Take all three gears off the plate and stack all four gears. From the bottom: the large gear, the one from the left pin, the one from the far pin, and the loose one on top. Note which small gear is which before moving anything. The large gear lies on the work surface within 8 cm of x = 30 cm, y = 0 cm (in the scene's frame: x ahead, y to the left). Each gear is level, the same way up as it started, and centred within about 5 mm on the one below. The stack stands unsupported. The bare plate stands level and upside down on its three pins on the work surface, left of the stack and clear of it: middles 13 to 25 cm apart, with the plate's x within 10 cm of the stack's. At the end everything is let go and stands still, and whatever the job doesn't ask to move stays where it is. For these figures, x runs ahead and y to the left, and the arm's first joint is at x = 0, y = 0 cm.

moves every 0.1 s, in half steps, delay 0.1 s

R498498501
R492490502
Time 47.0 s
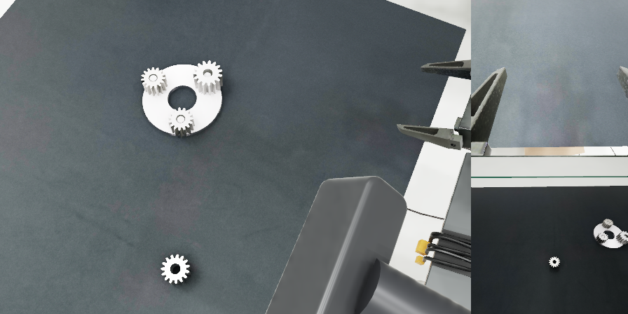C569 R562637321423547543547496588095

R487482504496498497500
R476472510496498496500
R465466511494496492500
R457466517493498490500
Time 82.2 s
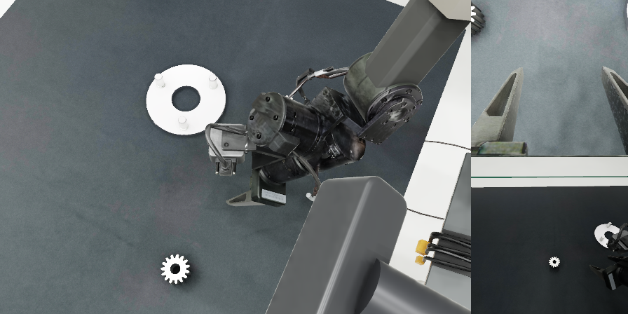C569 R496649293438579503504500600065

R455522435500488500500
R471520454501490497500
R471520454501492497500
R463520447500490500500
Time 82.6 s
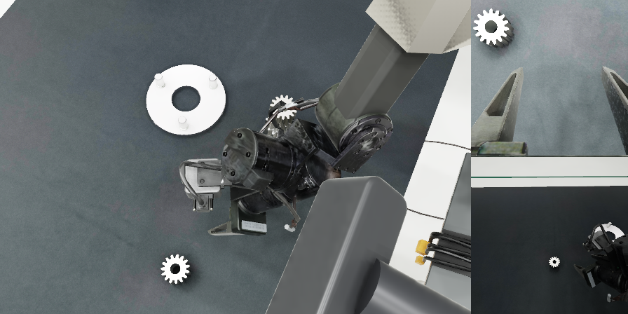C569 R490651285438578500499500600065

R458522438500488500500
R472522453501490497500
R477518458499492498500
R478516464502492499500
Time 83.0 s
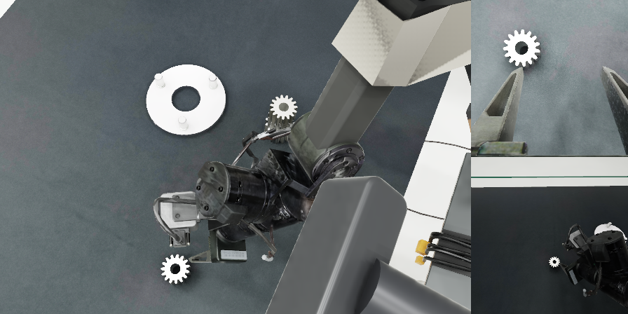C569 R483654276438578496493500600065

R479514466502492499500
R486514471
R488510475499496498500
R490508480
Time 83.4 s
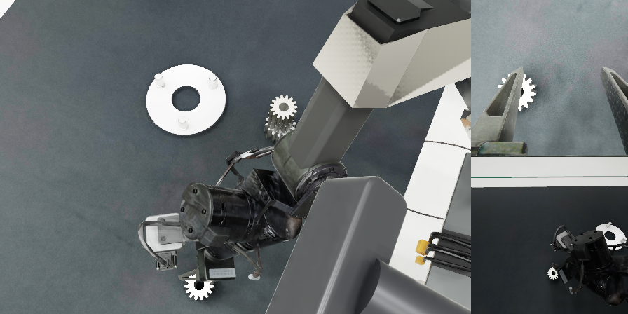C569 R480656271438578494489500599065

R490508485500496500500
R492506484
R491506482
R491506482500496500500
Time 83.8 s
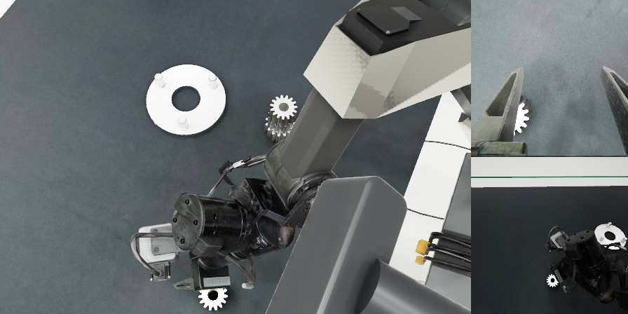C569 R478656268438578493488500599065

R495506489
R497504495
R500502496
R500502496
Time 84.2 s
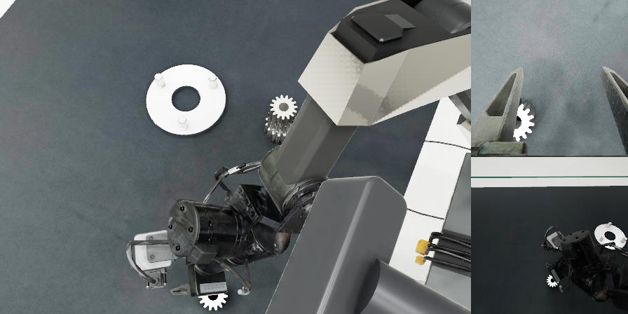C569 R477657267438578492487499599065

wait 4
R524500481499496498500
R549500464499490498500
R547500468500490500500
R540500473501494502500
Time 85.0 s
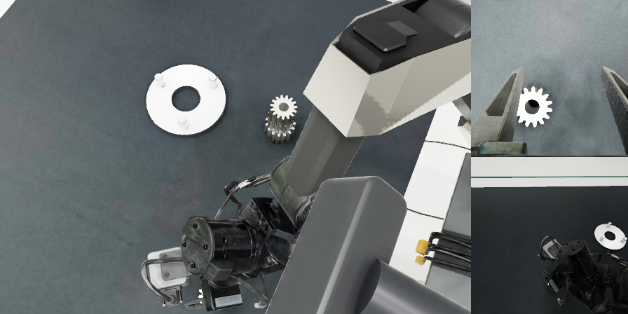C569 R484658261440579488480500598065

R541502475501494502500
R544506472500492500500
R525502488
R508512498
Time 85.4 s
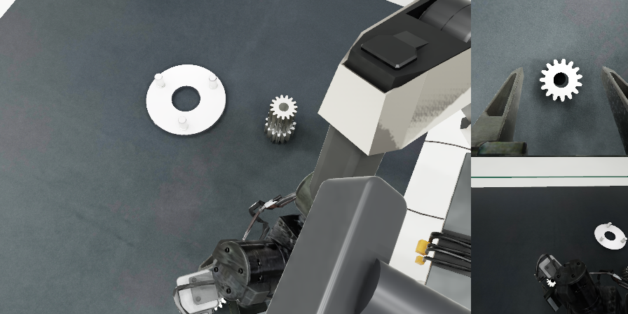C569 R491660256441579486475499597065

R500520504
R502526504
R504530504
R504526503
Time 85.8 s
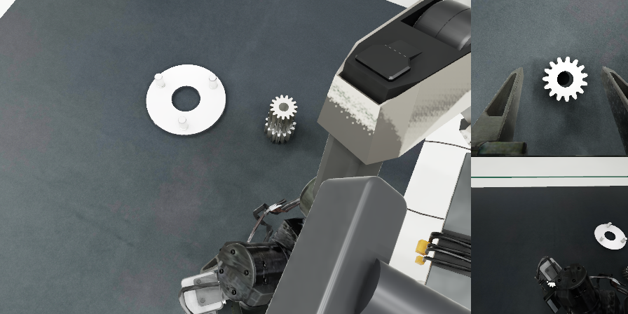C569 R490662256439578486477500597065

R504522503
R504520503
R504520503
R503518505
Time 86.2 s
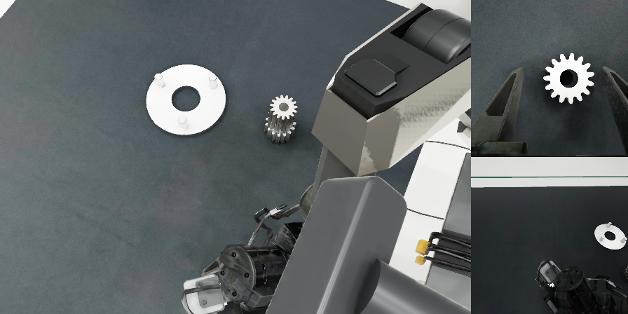C569 R491665256439578486477500597065

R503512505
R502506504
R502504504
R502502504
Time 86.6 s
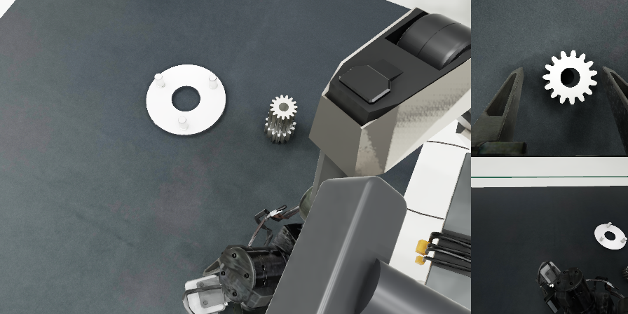C569 R491667256440578486477500597065

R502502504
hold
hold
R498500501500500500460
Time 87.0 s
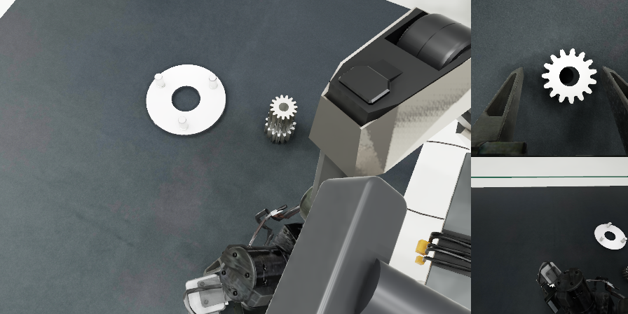C569 R491667256440579486477499597065

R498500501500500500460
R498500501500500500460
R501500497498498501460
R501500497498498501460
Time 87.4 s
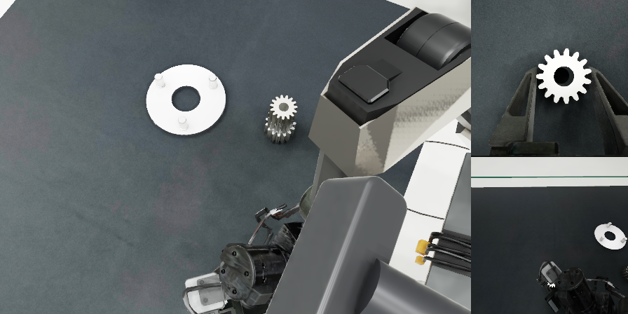C569 R491667257440579487477499597041

R501500497500500500460
R501484497
R500468500
R501446497
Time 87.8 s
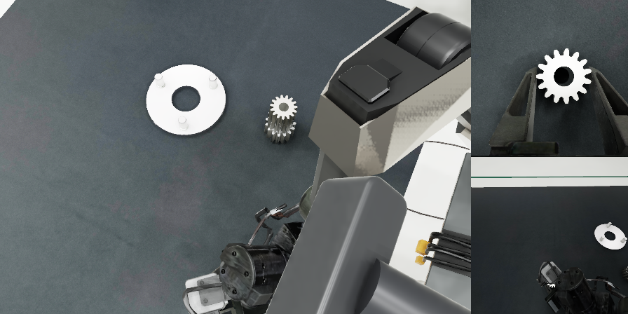C569 R492667256442580486475498597041

R494420501
R483430502495504507490
R484458504495504507490
R490484503
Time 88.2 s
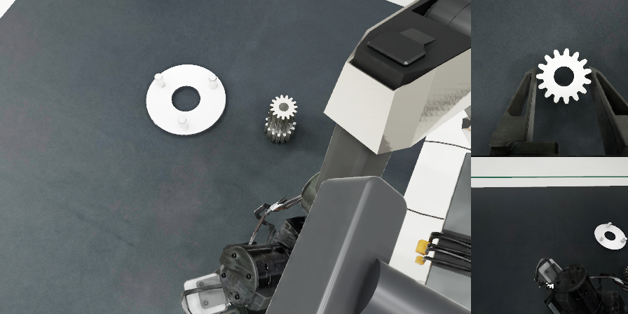C569 R492658256442580486475499597041

R495490503
R495490503
R495490503
R494490501
R496492500
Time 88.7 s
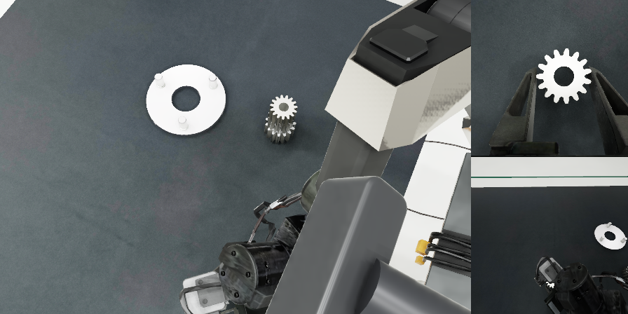C569 R492658256442580486476499597041

R496494500
R498496501
hold
hold
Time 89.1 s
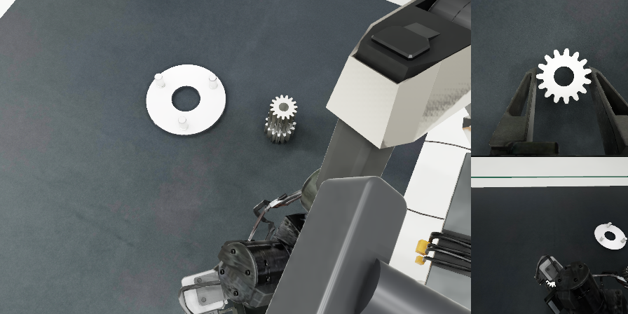C569 R491657256441579486476499597041

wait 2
R510488524500504500490
R520474550500510500490
R520472553501510502490
R520470557501512502490
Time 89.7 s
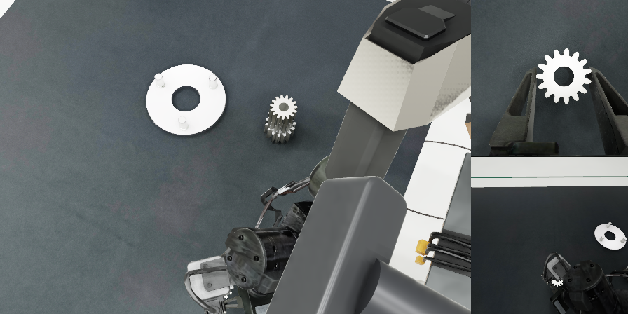C569 R494653262440579489480499598041

R524470562500512500490
R526466570500514500490
R525466573500516500490
R528468573500516500490
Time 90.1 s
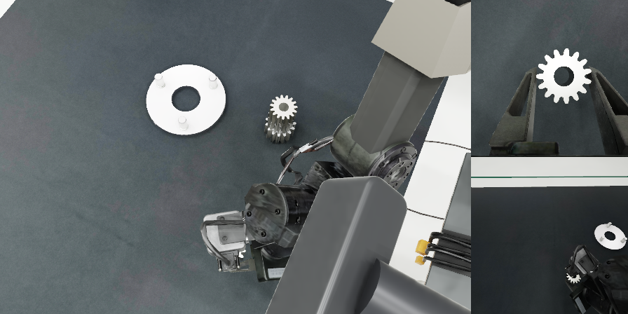C569 R498648274439579494489500599041

R529470573500516500490
R528472573500516500490
R528476575502514499490
R530478574502514499490
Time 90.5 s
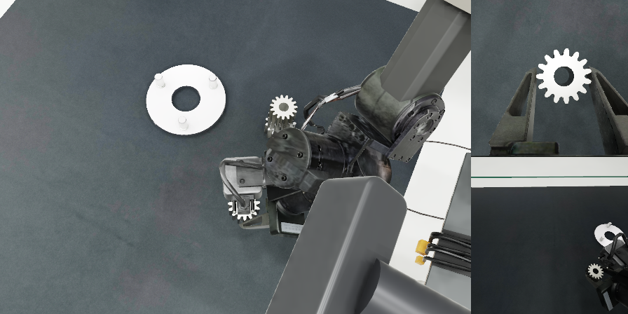C569 R503642287439579501500499600041

R532480573500514500490
R532486573500514500490
R530488574500514500490
R530494574500514500490
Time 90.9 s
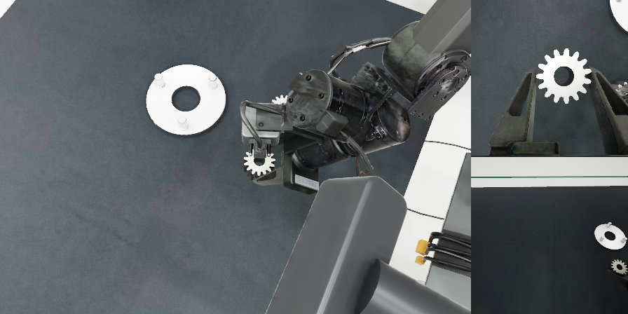C569 R508639301439579506509500600041

R534498577502516499490
R534500577502516499490
R532506569502514499490
R528508560502514499490
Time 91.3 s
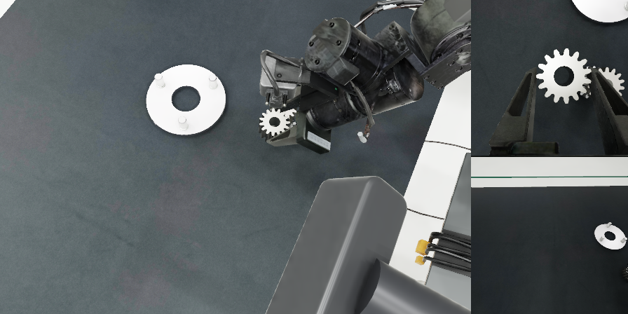C569 R514640316440579512520500598041

R522508549502512499490
R517508539502510499490
R512506530500508500490
R508514516
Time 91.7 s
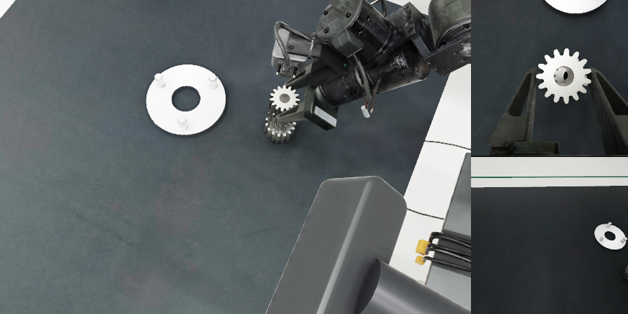C569 R517641322440579515525500597041

R507520510
R506522504
R506524504
R504524503
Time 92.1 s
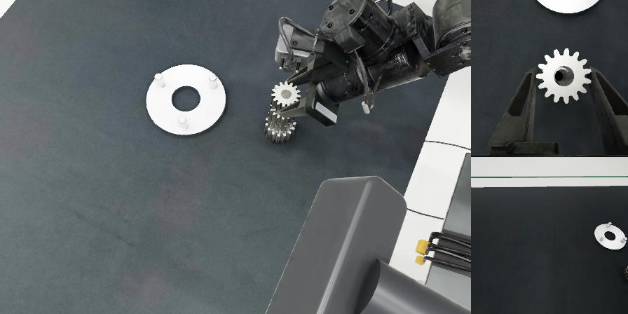C569 R518643323439578516526500597041

R504524503
R505522502
R504516500
R503510501
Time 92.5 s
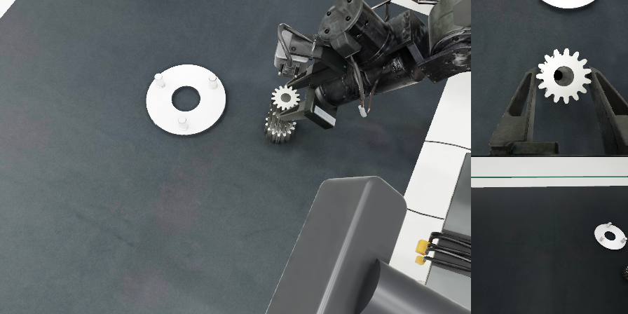C569 R518645324440578516526500597041

R503508501
R503508501
R503508501
R502506499
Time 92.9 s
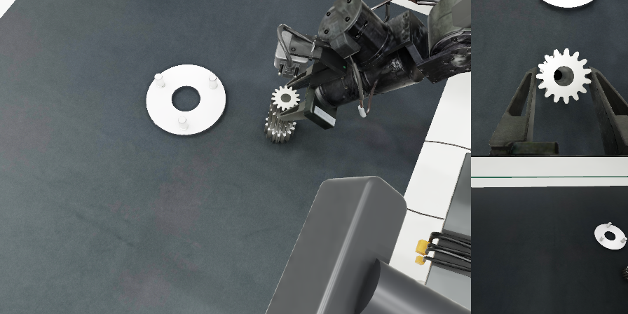C569 R518646324440579516526500597041

hold
hold
R500502500502500499526
R500502500500500500526
R502502499499500498521
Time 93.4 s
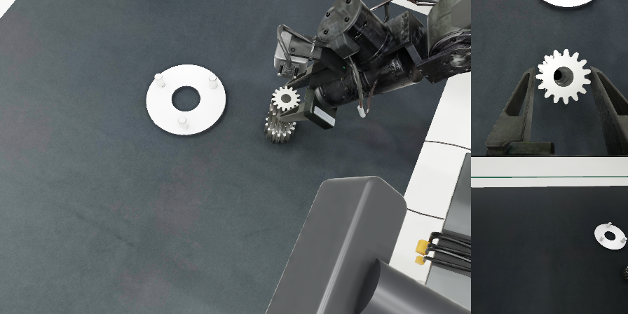C569 R517645324440578516526500597062

R504504498
hold
hold
hold
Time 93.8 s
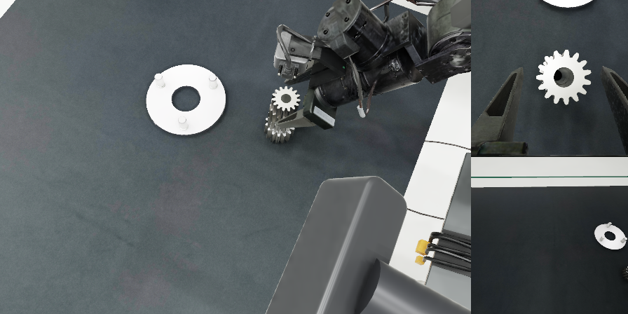C569 R518646324440579516526500597065

R500488500
R500476500
R498458501
R498444501
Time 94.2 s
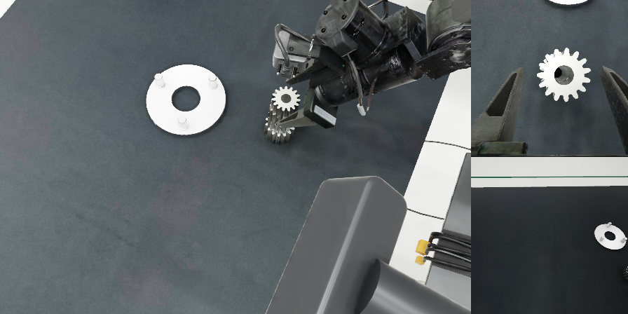C569 R518643324442580515525499597065

R490450507489512505500
R486464512477522507500
R484478517473526504500
R483486520474528502500
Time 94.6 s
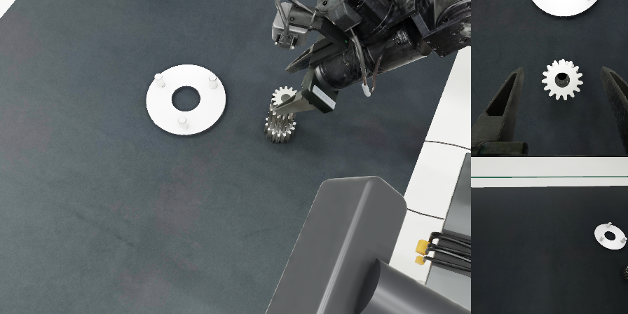C569 R516636325441580512537514592065

R478492522473526500500
R478496524472526498500
R476500528474528497500
R475504526474528497500
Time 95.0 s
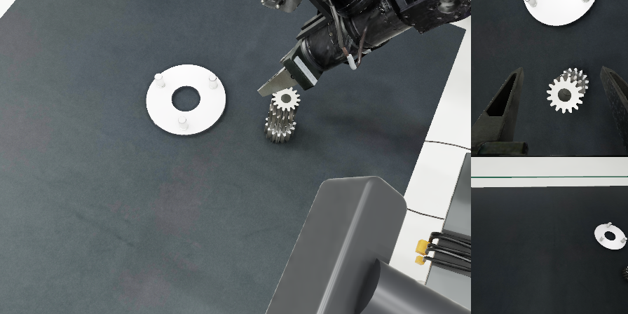C569 R511634330443582506556533576065

R475506526473528495500
R476508528475528495500
R474510529475528495500
R475514526474528493500
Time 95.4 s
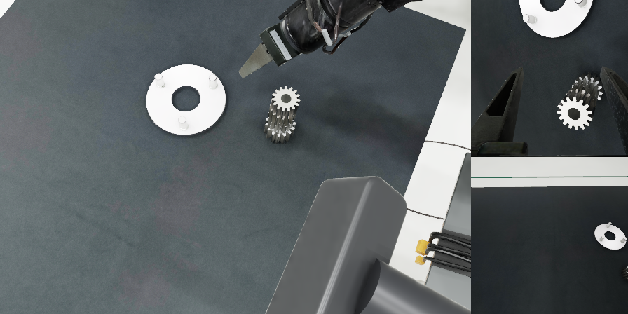C569 R507634334445584502568543559065

R475516526474528493500
R477518525476528492500
R478520524476530492500
R478520522476530492500
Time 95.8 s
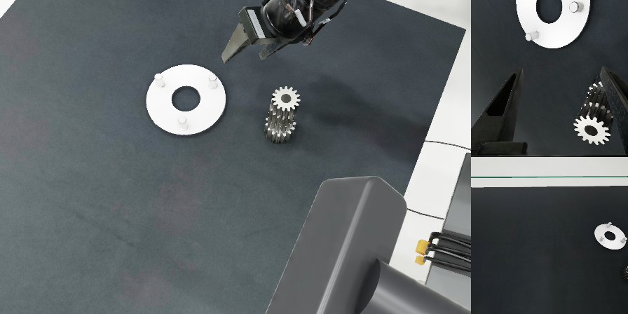C569 R502637339449586497582549531065

R478520520476528492500
R480522519478528491500
R482524518478530491500
R483524515478530491500
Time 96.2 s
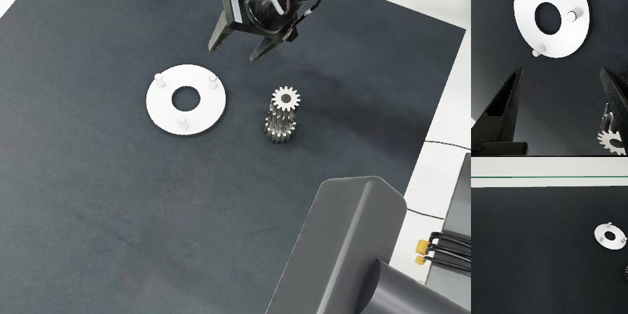C569 R498640342452588494587548507065

R485524514479528490500
R485524514479528490500
R487524513479530490500
R489526510479530490500
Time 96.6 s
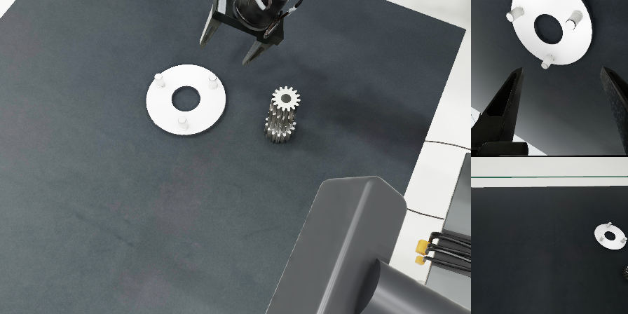C569 R495644344456589491589542481065

R490524507481530489500
R493524508480530487500
R492522506481530489500
R492524506483532488500
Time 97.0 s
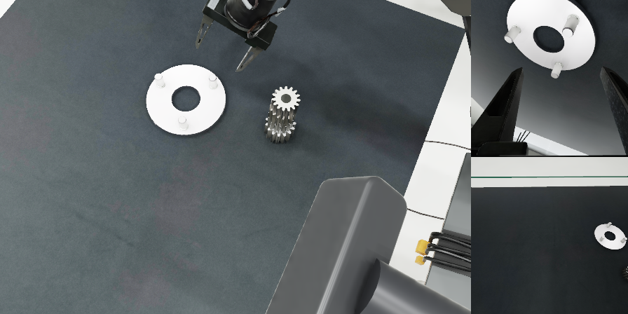C569 R494648345460591488584531456065

R495522503483530488500
R496520502485528487500
R498514501491518491500
R496514502492518493500
